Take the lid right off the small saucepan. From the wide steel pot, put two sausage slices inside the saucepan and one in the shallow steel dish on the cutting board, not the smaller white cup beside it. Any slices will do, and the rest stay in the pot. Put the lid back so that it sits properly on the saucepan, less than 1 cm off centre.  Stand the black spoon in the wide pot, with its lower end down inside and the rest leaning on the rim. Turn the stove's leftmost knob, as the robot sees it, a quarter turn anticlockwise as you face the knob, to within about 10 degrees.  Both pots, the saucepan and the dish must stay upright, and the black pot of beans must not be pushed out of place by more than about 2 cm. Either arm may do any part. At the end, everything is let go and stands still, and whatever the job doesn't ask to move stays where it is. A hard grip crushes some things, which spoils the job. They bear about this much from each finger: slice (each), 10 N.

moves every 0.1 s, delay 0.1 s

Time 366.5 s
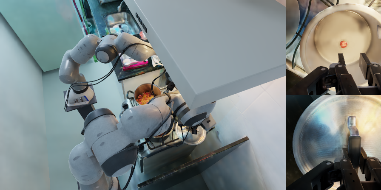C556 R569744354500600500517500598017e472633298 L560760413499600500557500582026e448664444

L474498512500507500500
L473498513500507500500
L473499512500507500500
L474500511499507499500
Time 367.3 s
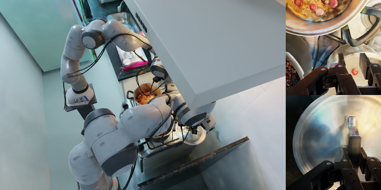C556 R569744354500600500517500598017e472633298 L539760423499600500573500568026e433646450

L473500513500506500500
L473500513500506500500
L474499511500507500500
L474499512500507500500
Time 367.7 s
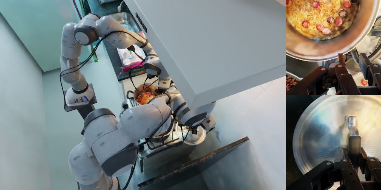C556 R569744354500600500517500598017e472633298 L528760428499600501580500560026e425640451

L474499512499507499500
L474500512499507499500
L473500512500507500500
L474500512500507500500
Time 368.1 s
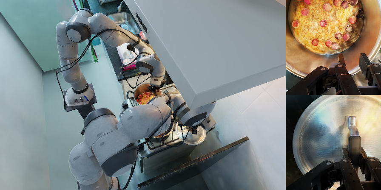C556 R569744354500600500517500598017e472633298 L517760433499600500586500551026e416635450

L474501511500507500500
L474506512500508500500
L476509511500508500500
L481516509499508499500
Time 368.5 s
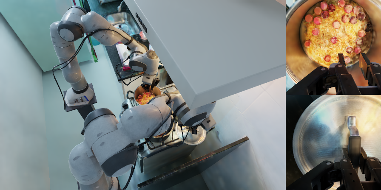C556 R569744354500600500517500598017e472633298 L507762437499600500591501541026e410632449

L484520508500508499500
L489525505500507500500
L494526504500506500500
L499528503500506500500
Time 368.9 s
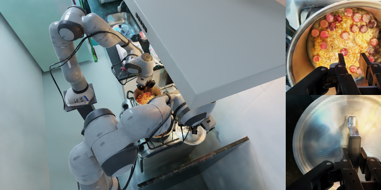C556 R569744354500600500517500598017e472633298 L502772440499600500595501530026e411632450

L500527502501505500500
L501516500
L502513500500502499500
L501513502500503499500
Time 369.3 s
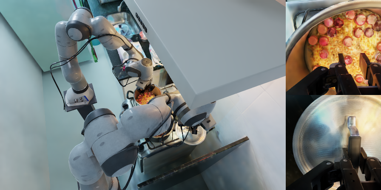C556 R569744354500600500517500598017e472633298 L502780440500600500597500525026e418636454

L500517502500503500500
L501512501
L502507500501501500500
L501506501501502500500
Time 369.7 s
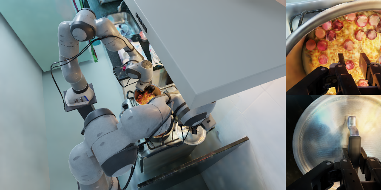C556 R569744354500600500517500598017e472633298 L502785440500600500598500522026e421638455

L500509501
L501508501
L501507501500501500500
L501507500
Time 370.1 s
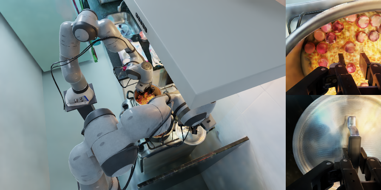C556 R569744354500600500517500598017e472633298 L502788440499600500598501520026e423639456

L501505501
L501502501
hold
hold
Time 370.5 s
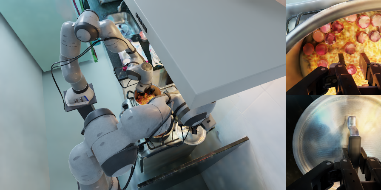C556 R569744354500600500517500598017e472633298 L502789440500600499598501520026e424640456

hold
hold
hold
L501506500
L502511500
